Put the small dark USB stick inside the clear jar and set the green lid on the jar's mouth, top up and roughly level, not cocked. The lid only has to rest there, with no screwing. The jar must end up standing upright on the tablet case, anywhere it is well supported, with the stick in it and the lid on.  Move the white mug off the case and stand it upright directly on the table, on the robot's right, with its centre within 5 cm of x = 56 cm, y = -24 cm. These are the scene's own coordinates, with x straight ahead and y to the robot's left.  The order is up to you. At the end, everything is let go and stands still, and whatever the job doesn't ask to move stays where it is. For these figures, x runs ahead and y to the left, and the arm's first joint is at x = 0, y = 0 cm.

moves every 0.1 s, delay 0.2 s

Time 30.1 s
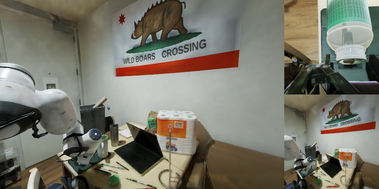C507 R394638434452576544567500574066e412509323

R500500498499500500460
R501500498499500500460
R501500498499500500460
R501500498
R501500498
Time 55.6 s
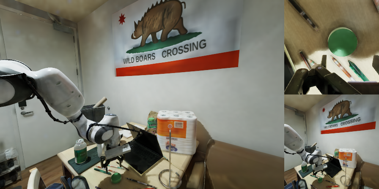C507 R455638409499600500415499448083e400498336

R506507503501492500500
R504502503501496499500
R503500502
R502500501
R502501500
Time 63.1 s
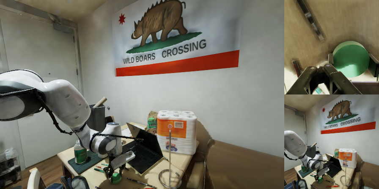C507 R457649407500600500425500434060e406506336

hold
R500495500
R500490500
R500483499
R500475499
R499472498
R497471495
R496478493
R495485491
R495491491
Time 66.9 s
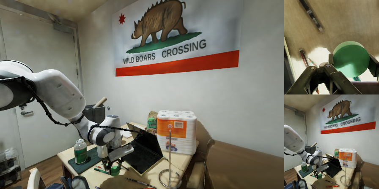C507 R456638408499600501420500439060e402499334

R448441508497533498490
R444445511497534498490
R440452516497535498490
R438458519497536498490
R438463522497536498490
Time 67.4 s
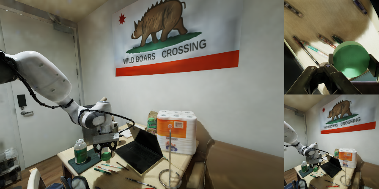C507 R439617416497600502403498476060e385486334

R438466524497536498490
R441469525498536498490
R444472525498536498490
R445477525499527498490
R445481527499517498490
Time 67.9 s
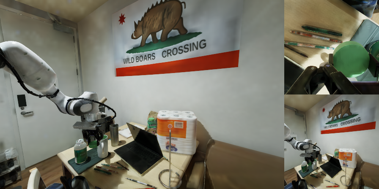C507 R418606427498600500401497514060e371479336

R446488528499510498490
R448493529499506499490
R457499526499504499490
R466503523499503499490
R476507518
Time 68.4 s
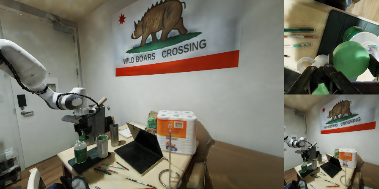C507 R396600438498600500406498535060e363477339

R483510516
R492508512
R499506510
R503503508
R504502507
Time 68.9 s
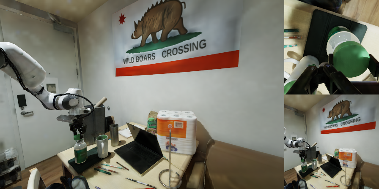C507 R384601443497600500407498537060e362478341

R504501506
R504501506
R503501505
R501501504
R500501502
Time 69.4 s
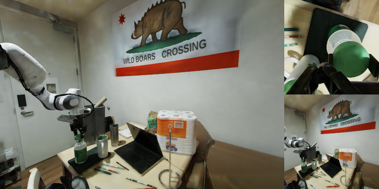C507 R385601444498600500407499537060e363479342

hold
hold
hold
R501499498
R501499498
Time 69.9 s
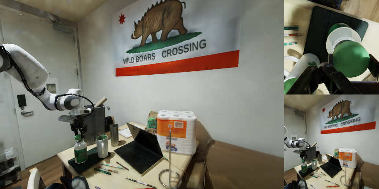C507 R385602446499600500407499538060e364479343

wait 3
R501505498
R501510498
R501516497
R500521497
R500523498
R499523500
R499517501
R499512502
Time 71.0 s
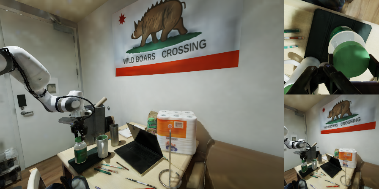C507 R386606444499600498407500537059e366480345

R499508502
R499505502
R499504502
R499504502
R499504500
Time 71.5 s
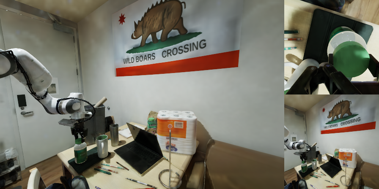C507 R386609444499600497407500537059e367481346

R499503499
R500502499501500500514
R500500500500500500513
R500499500500500500513
R500499500500500500507
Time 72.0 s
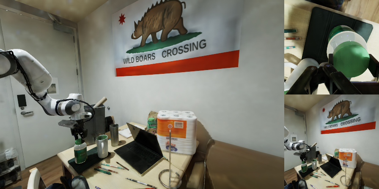C507 R385610445499600500407499538063e367481346

hold
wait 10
R500487500
R500475500
R507465505500499500494
R513459509499499500494
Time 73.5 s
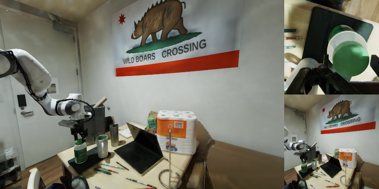C507 R386609445500600500407499538073e367481345

R531470521498499501482
R546484532498498502486
R555504537498498503477
R558521541498498504488
R546531536497498504483
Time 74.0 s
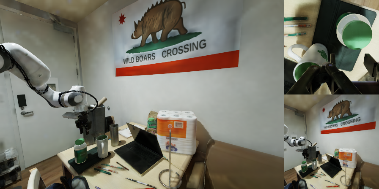C507 R395596451503600502408503539053e366481345

R534533532497497504493
R519525522497497503495
R509516514497497502500
R504508507497498502500
R503504503498498501500
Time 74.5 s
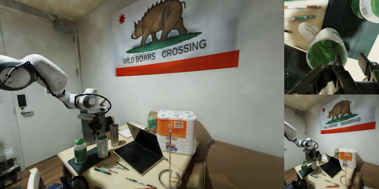C507 R409603460502600502408501538036e377490353

R503503501498498501500
R503505499498498501500
R502505500
R502505501
R501504501
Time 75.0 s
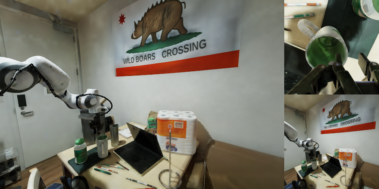C507 R410603462501600501407501537036e378492355

R500502501
hold
hold
R500498499
R500498499
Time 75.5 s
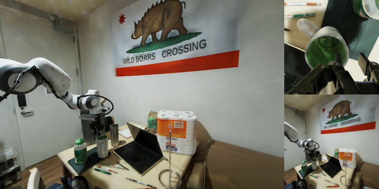C507 R410605462500600500407500536036e379493356

R500499498
R500499498
R500499498
R500499498
R500499498
R500499498
R500499498
R500499498
R500499498
R500499498
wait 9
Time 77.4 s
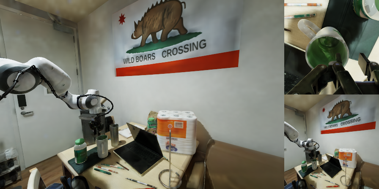C507 R410605462500600500407501536036e379493356

R501509502
R502517504
R502526505
R502533508
R501535510
R500534511
R499525511
R499516511
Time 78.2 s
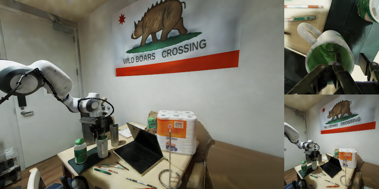C507 R411611460500600498407501536036e380494357

R499509511
R500506511
R500505511501502500464
R499505510501501500464
R500505508501501500468
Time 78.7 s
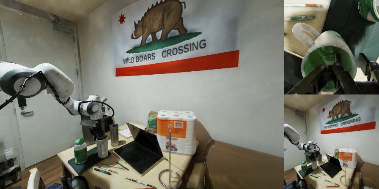C507 R411616460500600499407501536034e381497358

R501503506501501500478
R502502504500500500488
R500502503500500501491
R500502502500500501491
R499502501500500501491
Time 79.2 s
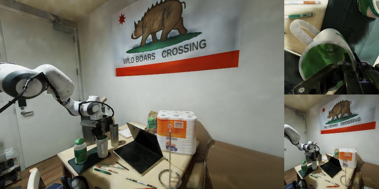C507 R411616462501600500407501537009e381497359

R499502500
R499502500
R499502500
R499502500
R500492499
R501482497
R506471490
R511460482
R523461464499503501491
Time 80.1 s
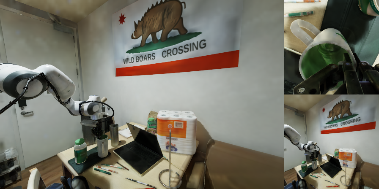C507 R412616463501600500407501537009e382497359

R534462447498505500491
R542469430498506500491
R545476419498507500491
R545481414498508500491
R544482414499508499491
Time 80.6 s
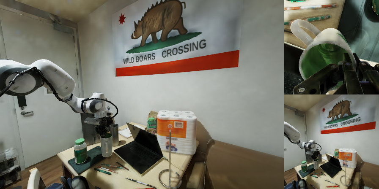C507 R424610454501600500410501543009e383494353

R543483417500508499491
R542482419501507499491
R541482420501507499491
R541482421501507498491
R541483423501508498491
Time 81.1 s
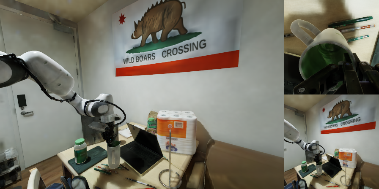C507 R445610426501600497415502553009e384488342

R541483424501508498491
R539485427501508499491
R538487431501507499491
R530492442501506499491
R524497452501505499491
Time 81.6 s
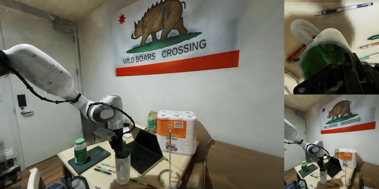C507 R465609399502600496422504562009e385485334

R516505463502502499491
R513512471
R508514479
R506513483
R502505489
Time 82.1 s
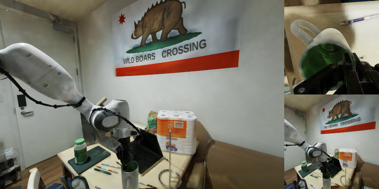C507 R475612384503600495426505567009e388486330

R500497493
R499491495
R498487496
R498487496
R496489496
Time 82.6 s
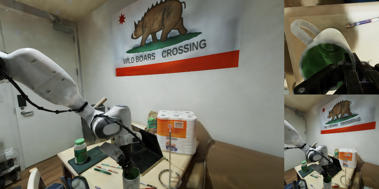C507 R477619380502600496425504566009e391488330

R494492497
R493496499
R493499500
R496501501
R499502501
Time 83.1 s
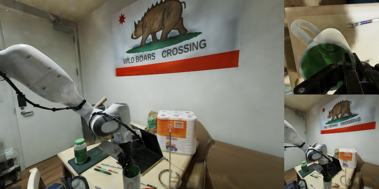C507 R477615379504600497425505566009e389487329

R501502501
R502501501
R502501501
R502504501
R503508501
R503511501
R503514502
R503513502
R504510502
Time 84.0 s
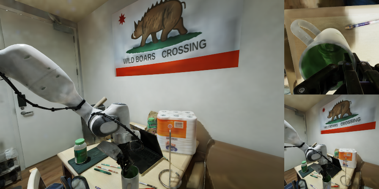C507 R476616379503600497425504566009e389486329

R504507501
R505505501
R505505501
R505505501
R505504500500500499531
R504504500499500500531
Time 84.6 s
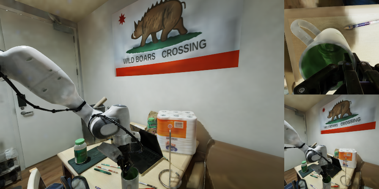C507 R476618380502600498425503566009e390487329

R504502499499500500529
R502503499499500500520
R500505498499500501510
R499505499
R499504500
